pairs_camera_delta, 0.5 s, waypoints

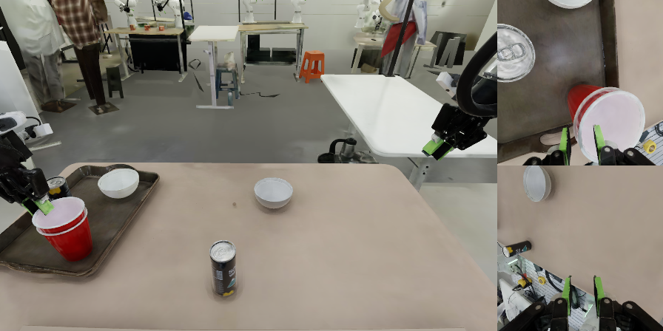R 412 -33 629, -54 75 39, 83 38 41, 30. L -457 94 626, 32 82 48, 93 -17 -32, 28. Camera 569, 1 -83 -55

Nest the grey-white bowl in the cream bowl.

R: position x=+0 y=+0 z=+0 rotation rx=+0.0 ry=+0.0 rz=-0.1 grip=+1 | L: position x=+31 y=-50 z=-13 rotation rx=-0.2 ry=-0.1 rz=+0.3 grip=-1
